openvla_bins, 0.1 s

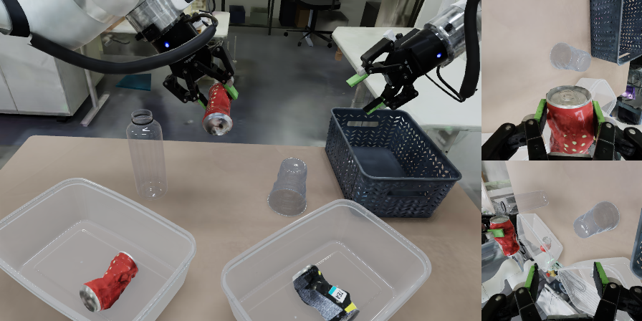R 241 -129 686, -79 56 26, 61 64 48, 70. L -39 -117 661, 57 67 47, 82 -39 -43, 53. Camera 573, 6 -79 -61

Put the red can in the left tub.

133 131 129 126 129 123 211 121 133 121 129 127 134 41
